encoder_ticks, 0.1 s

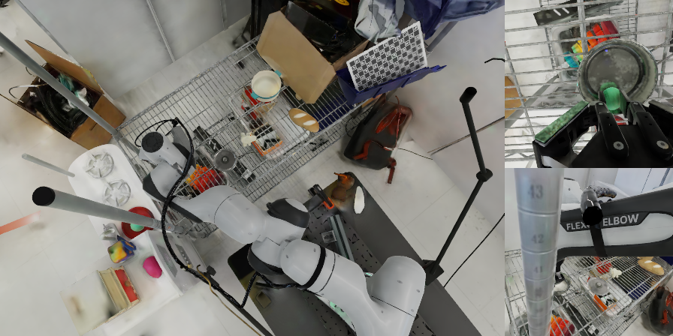R joints 31 82 -23 -38 25 118 -74, 738 304 -9, 3 2 -100, -100 1 -3, 24. Camera 313 212 1271, 19 -13 -97, -54 -84 0
2400,2982,1789,1621,2334,3393,1210,24

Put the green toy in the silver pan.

2390,2997,1796,1651,2319,3382,1223,0
